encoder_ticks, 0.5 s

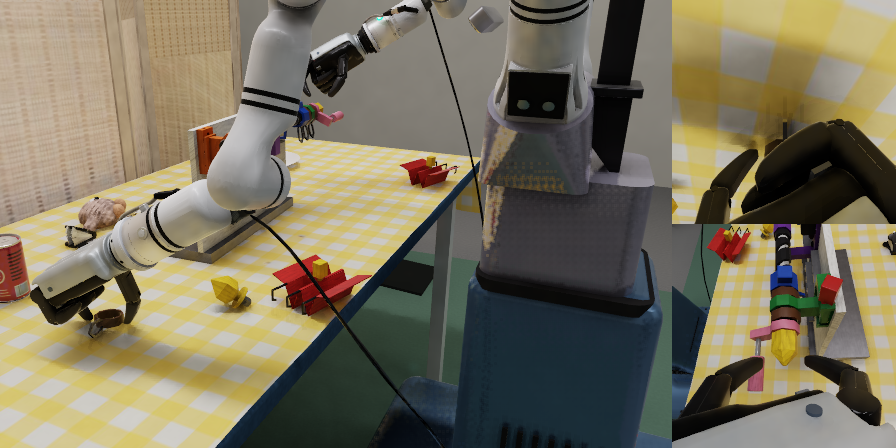R joints 44 -48 24 -113 158 -28 172, 435 -189 223, -7 71 -70, 100 2 -9, 37, tips -7 71 134, -6 129 141, -14 89 85, -32 88 81, -51 93 79. L joints -62 -92 39 -62 21 52 -20, 477 384 12, 9 -39 -91, 97 23 0, 45, tips 14 64 135, 15 129 142, 20 86 84, 37 87 77, 55 94 72. Camera -49 878 391, 36 -86 -35, -92 -39 0
2554,1504,2316,759,3846,1725,4009,37,-7,71,134,-6,129,141,-14,89,85,-32,88,81,-51,93,79,1347,998,2493,1337,2288,2635,1818,45,14,64,135,15,129,142,20,86,84,37,87,77,55,94,72

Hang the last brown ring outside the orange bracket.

2554,1504,2316,759,3846,1725,4009,43,-7,72,134,-6,129,141,-14,89,85,-32,88,81,-51,93,79,1348,987,2490,1343,2272,2635,1829,0,14,68,134,15,123,141,20,86,84,37,87,77,56,94,73
